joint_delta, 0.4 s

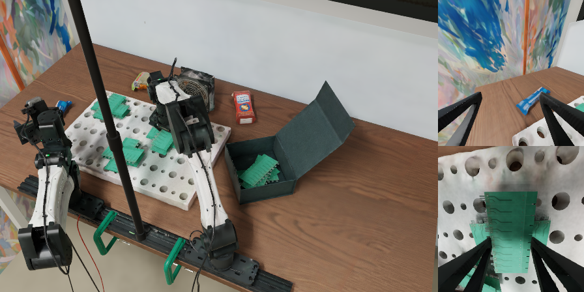R joints 47 131 108 -55 2 49, 345 98 75, 18 12 -98, -3 -99 -13, 60. L joints 32 1 3 -7 -37 1, 121 445 207, 36 93 -6, 93 -36 -6, 91. Camera -445 -429 1050, 61 26 -75, 40 -92 1

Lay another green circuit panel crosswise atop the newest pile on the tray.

R509506504503496490489 L500500500500500500501
